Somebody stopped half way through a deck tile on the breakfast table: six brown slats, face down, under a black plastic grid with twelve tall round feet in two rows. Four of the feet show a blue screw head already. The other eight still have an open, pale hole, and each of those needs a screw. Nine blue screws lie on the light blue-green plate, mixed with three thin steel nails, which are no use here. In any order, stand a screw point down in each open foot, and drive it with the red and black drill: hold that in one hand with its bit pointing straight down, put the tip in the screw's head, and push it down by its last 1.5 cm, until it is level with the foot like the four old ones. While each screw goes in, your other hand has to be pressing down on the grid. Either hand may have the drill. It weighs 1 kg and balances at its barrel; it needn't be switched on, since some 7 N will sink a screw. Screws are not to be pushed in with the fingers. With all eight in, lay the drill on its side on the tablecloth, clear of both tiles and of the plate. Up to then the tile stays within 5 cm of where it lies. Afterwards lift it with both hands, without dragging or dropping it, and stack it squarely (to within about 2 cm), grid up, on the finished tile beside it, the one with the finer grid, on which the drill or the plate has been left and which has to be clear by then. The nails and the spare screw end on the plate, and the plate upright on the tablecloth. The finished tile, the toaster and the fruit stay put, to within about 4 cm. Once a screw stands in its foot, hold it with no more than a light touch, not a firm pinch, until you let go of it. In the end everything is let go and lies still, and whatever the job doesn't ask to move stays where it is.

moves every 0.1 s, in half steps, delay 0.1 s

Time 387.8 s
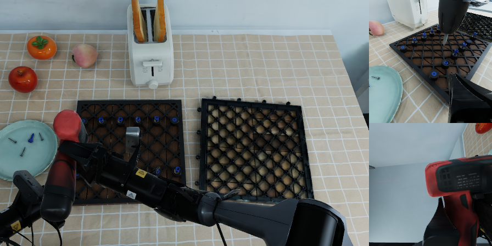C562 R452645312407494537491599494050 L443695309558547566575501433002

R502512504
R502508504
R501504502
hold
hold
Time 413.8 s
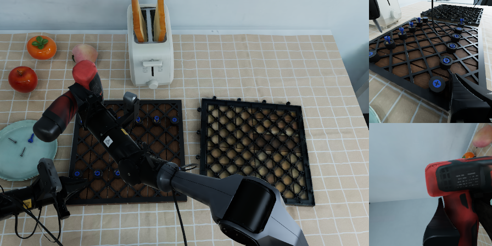C562 R449655353433499574492600494050 L449708316577547543548501412002

R503528496 L491524496493498508500
R495574491484496488490 L491524496493498508500
R491622487474492477490 L491524496493498508500
R489640483470490473490 L491524496493498508500
R491648482466490471490 L491524496493498508500
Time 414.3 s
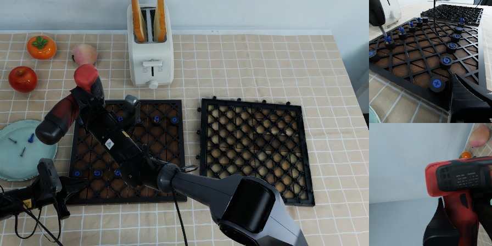C562 R449659352432502573494600492050 L449708316577547543548501412002

R494636485468492474490 L491524496493498508500
R497634486469494476490 L491524496493498508500
R498636488467494477490 L491524496493498508500
R499638489467496477490 L491524496493498508500
R500632491469496480490 L491524496493498508500
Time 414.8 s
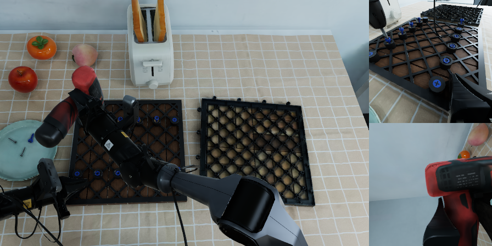C562 R448659352431502572496600493050 L449708316577547543548501412002

R501624493472498481490 L491524496493498508500
R503616496474498485490 L491524496493498508500
R502610499476500485490 L491524496493498508500
R503604501477500487490 L491524496493498508500
R503596501481500490490 L491524496493498508500
R504588503484500491490 L491524496493498508500
R504582503484502491490 L491524496493498508500
R504572503486502491490 L491524496493498508500
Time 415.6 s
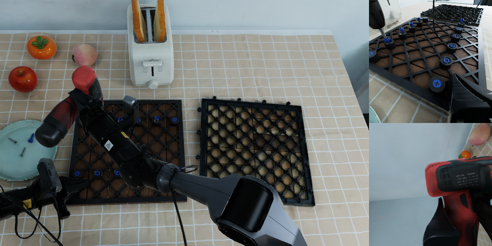C562 R448659352431501573494600493050 L449708316577547543548501412002

R505562504490502494490 L491524496493498508500
R506550506491502496490 L491524496493498508500
R506540506495502498490 L491524496493498508500
R505540504492502498490 L491524496493498508500
R505542504491502496490 L491524496493498508500
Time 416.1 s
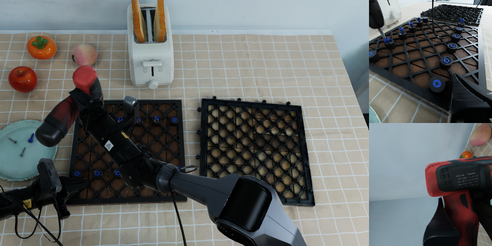C562 R448659352432499573493600494050 L449708316577547543548501412002

R504542503491502496490 L491524496493498508500
R504542503491502496490 L491524496493498508500
R504542503491502496490 L491524496493498508500
R505542504491502496490 L491524496493498508500
R504540503493502495490 L491524496493498508500
R503540501493500495490 L491524496493498508500
R501536502493500495490 L491524496493498508500
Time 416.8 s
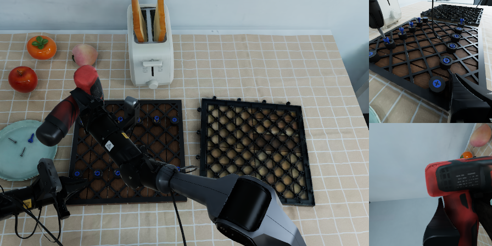C562 R449659352433498574492600495050 L449708316577547543548501412002

R501536502493500495490 L491524496493498508500
R501534502494500494490 L491524496493498508500
R501532502494500494490 L491524496493498508500
R500530500494500494490 L491524496493498508500
R500524500494498494490 L491524496493498508500
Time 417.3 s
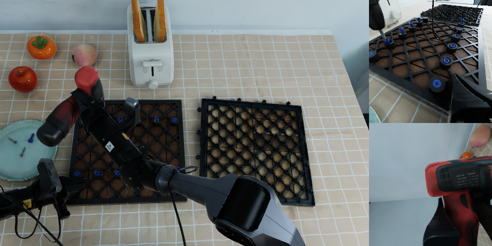C562 R449660353433498574491599494050 L449708316577547543548501412002

R500520500495498496490 L492524498493498508500
R500518500495498496490 L491524496493498508500
R500518500495500496490 L491524496493498508500
R500518500495500496490 L491524496493498508500
R500516500495498496490 L491524496493498508500
R500516500495498496490 L491524496493498508500
R500516500 L491524496493498508500
R500512500 L491524496493498508500
R499506498 L491524496493498508500
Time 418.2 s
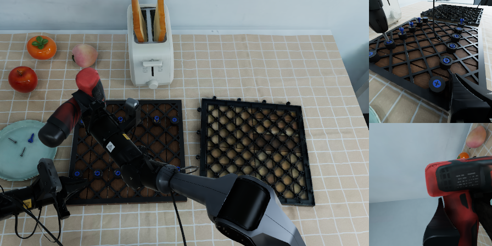C562 R449662353433501574493599493050 L449708316577547543548501412002

R499504498 L491524496493498508500
R499504498 L491524496493498508500
R499504498 L491524496493498508500
R499504498 L491524496493498508500
R500504500 L491524496493498508500
R500504500 L491524496493498508500
L491524496493498508500
L492524498493498508500
L491524496493498508500
L491524496493498508500
R500470500500502500490 L491524496493498508500
R502434499 L491524496493498508500
R503400501504502503490 L491524496493498508500
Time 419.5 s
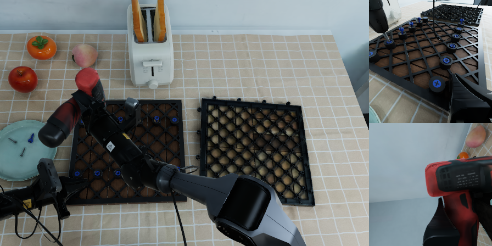C562 R449662353432502573494600492050 L449708316577547543548501412002

R504366498507502505490 L491524496493498508500
R503372496512502510490 L491524496493498508500
R503378496518502513490 L491524496493498508500
R504366503527504520490 L491524496493498508500
R506346506536508524490 L491524496493498508500
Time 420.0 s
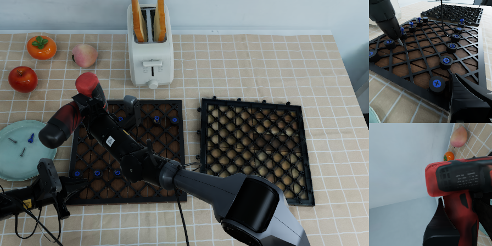C562 R449666352432519571504597478050 L449708316577547543548501412002

R506346506536508524490 L491524496493498508500
R506346506536508524490 L491524496493498508500
R509354509533508523490 L491524496493498508500
R511370508528508523490 L491524496493498508500
R511406508521508518490 L491524496493498508500
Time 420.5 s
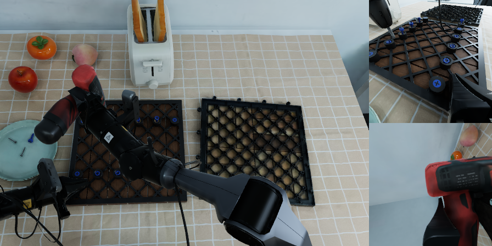C562 R449656352431511572500599485050 L449708316577547543548501412002

R508452507515506510490 L491524496493498508500
R511498503505502502490 L491524496493498508500
R512526501 L491524496493498508500
R533542498497494495490 L491524496493498508500
R553544497498490496490 L491524496493498508500
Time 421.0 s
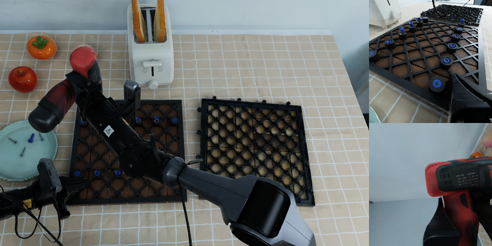C562 R450645353433499574493600494050 L449708316577547543548501412002

R567538503499490498490 L491524496493498508500
R570530508501492502490 L491524496493498508500
R551526507500494504490 L491524496493498508500
R531526504 L491524496493498508500
R514524501 L491524496493498508500
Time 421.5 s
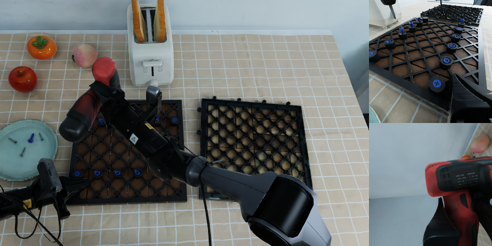C562 R462653353428501569496600494050 L449708316577547543548501412002

R508524502 L491524496493498508500
R506520503 L491524496493498508500
R505518504 L491524496493498508500
R506522506 L491524496493498508500
R506522506 L491524496493498508500
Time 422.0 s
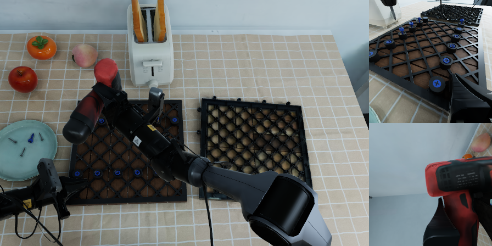C562 R462653352427499568494600495050 L449708316577547543548501412002

R506522506 L491524496493498508500
R506522506 L491524496493498508500
R506520506 L491524496493498508500
R505516504 L491524496493498508500
R505506504 L491524496493498508500
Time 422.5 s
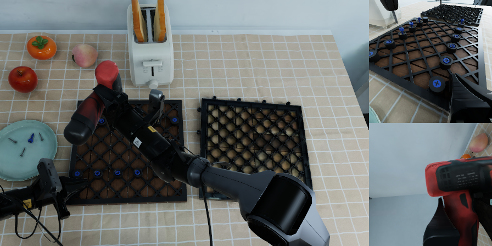C562 R462655352427500569494600494050 L449708316577547543548501412002

R505498504 L491524496493498508500
R504494503 L491524496493498508500
R502494504 L491524496493498508500
R501496502 L491524496493498508500
L491524496493498508500
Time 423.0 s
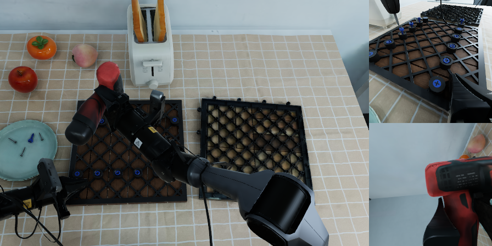C562 R463656352428501569494600493050 L449708316577547543548501412002

L491524496493498508500
L491524496493498508500
L491524496493498508500
L491524496493498508500
L491524496493498508500
R504500498 L491524496493498508500
R506504499 L491524496493498508500
R508510498 L491524496493498508500
R508516498 L491524496493498508500
R505518497 L491524496493498508500
R500518496 L491524496493498508500
R498566492485496485490 L491524496493498508500
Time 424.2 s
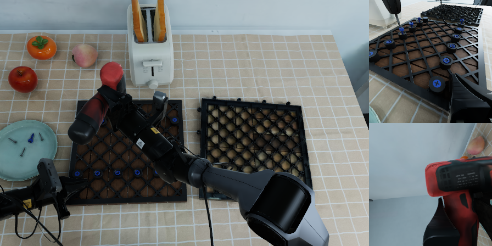C562 R464656353429499570492599493050 L449708316577547543548501412002

R497616490472496474490 L491524496493498508500
R498634488468496470490 L491524496493498508500
R501640486467496468490 L491524496493498508500
R501636486468496470490 L491524496493498508500
R501634486468496470490 L491524496493498508500
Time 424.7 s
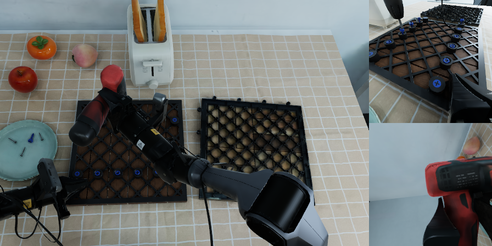C562 R464659353428502570494599491050 L449708316577547543548501412002

R501636486468496470490 L491524496493498508500
R501640486468496470490 L491524496493498508500
R501632486471496472490 L491524496493498508500
R500624487472496474490 L491524496493498508500
R499616489476496477490 L491524496493498508500
R499606489478496480490 L491524496493498508500
R497600490481498481490 L491524496493498508500
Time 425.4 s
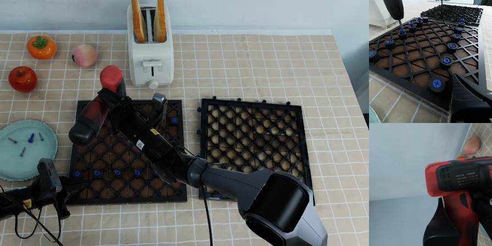C562 R464660353428503569495599491050 L449708316577547543548501412001

R498592492483498484490 L491524496493498508500
R496584493485498485490 L491524496493498508500
R496576493487498489490 L491524496493498508500
R496568493488498490490 L491524496493498508500
R496556493491498491490 L491524496493498508500
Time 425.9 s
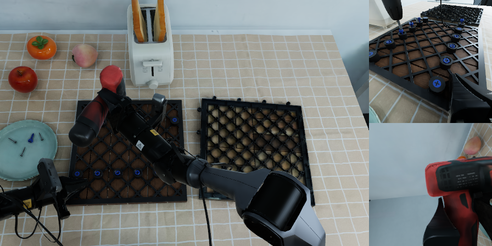C562 R464660353428501570494600493050 L449708316577547543548501412001

R496546493492498493490 L491524496493498508500
R496534493494498494490 L491524496493498508500
R496534493494498494490 L491524496493498508500
R496536493494498494490 L491524496493498508500
R496536493494498494490 L491524496493498508500
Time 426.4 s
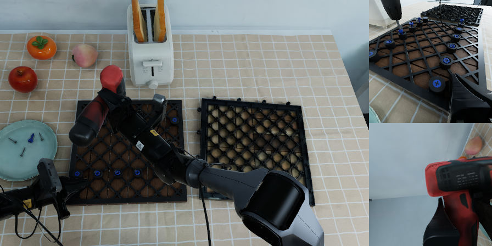C562 R464660353428499570493600494050 L449708316577547543548501412001

R496536493494498494490 L491524496493498508500
R496536493494498492490 L491524496493498508500
R496536493494498492490 L491524496493498508500
R497534495494498492490 L491524496493498508500
R497532495494498494490 L491524496493498508500
R498532496494498494490 L491524496493498508500
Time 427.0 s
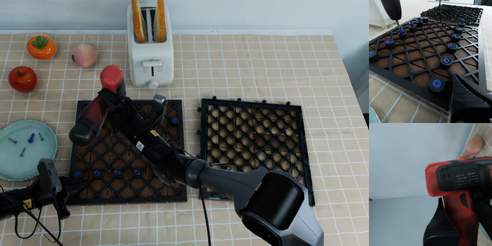C562 R464660353429499570493600494050 L449708316577547543548501412001

R498530496494498494490 L491524496493498508500
R499528498493498495490 L491524496493498508500
R499528498493500495490 L491524496493498508500
R500526500493500495490 L491524496493498508500
R500524500493500495490 L491524496493498508500
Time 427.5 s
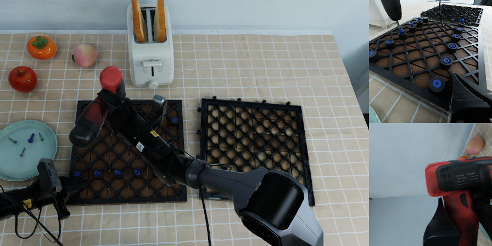C562 R464660353428499569493600495050 L449708316577547543548501412001

R500522500494500497490 L491524496493498508500
R500518500494500497490 L491524496493498508500
R500516500494500497490 L491524496493498508500
R500514500495500498490 L491524496493498508500
R500514500 L491524496493498508500
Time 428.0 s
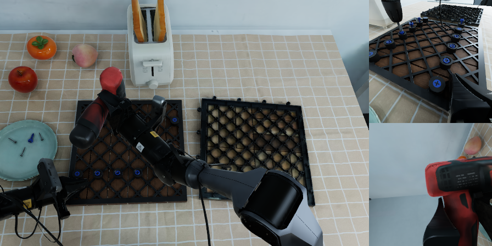C562 R463661353428500569494600494050 L449708316577547543548501412001

R503512501 L491524496493498508500
R503504501 L491524496493498508500
R502504499 L491524496493498508500
R502504499 L491524496493498508500
R502504499 L491524496493498508500
R502504499 L491524496493498508500
L491524496493498508500
R500504500 L491524496493498508500
L491524496493498508500
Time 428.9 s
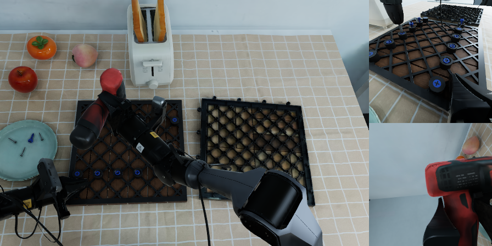C562 R463662353428501569494600493050 L449708316577547543548501412001

L491524496493498508500
L491524496493498508500
R501470502 L492514498493496508500
R503436501502500499490 L492504498494496506500
R503400501503502501490 L495480498497494504500
R503368501507502505490 L497454499500494500500
R502374504514502509490 L504434498503496496500
R499378503521500514490 L509420495504498491500
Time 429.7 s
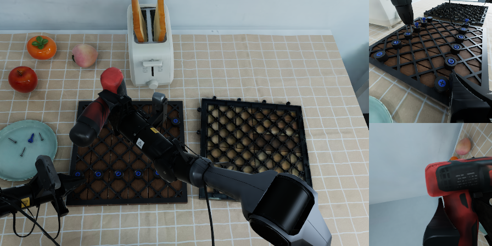C562 R464662352429514569501598481050 L448705317574550545550503414001

R498364505531500520490 L511432492504500491500
R497350506538502525490 L511446492502500492500
R497350506538502525490 L510468493501500493500
R497348506538502525490 L508480494
R498358508536502524490 L505486493
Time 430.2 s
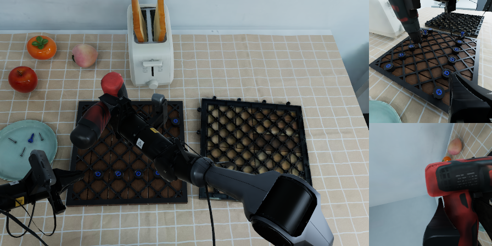C562 R464663352429518568504598478050 L449696317575547547551504414001

R499380507530502522490 L505488493
R502418504522502515490 L506488494
R501464502513500507490 L506490494
L506492494
R497518499 L504496495
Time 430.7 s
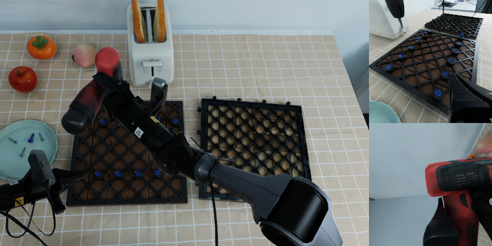C562 R464644353428499570493600494050 L449695316576546547551503414001

R498518501 L503498496
R498518501
R500514500
R500510500
R500506500
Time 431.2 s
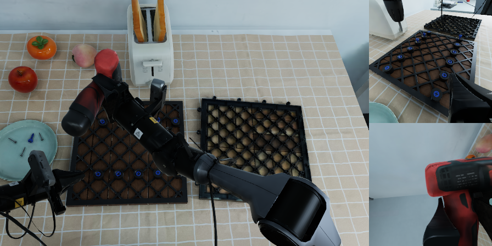C562 R463646353428500569494600493050 L450694316576545546551503414001

hold
hold
hold
R509502500 L507500501499496498500
R518506499 L514502501498492496500
R541514501500496500490 L532506505495482491500
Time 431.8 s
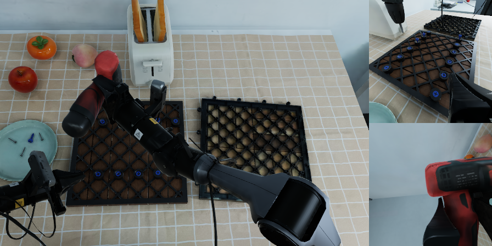C562 R463647352427502569495600492050 L450694315576545547552502414001

R562514505503494501490 L549508508494474489500
R570508508505494504490 L565512511496470493500
R567502507504494507490 L575516512496470497500
R545500503504496507490 L578518515499474503500
R525504500504498507490 L578518515500478509500
